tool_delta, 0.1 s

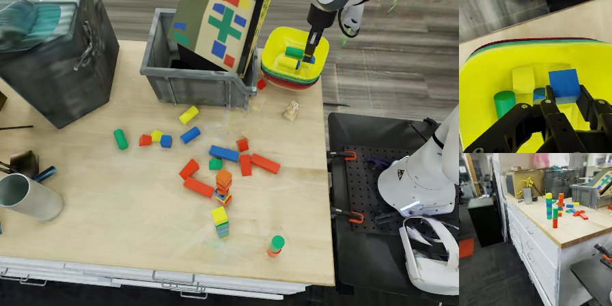R 249 698 705, -6 99 -14, -38 -16 -91, 30. Camera 824, 0 89 46, 100 0 0

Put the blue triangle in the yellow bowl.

R492488513500500500470
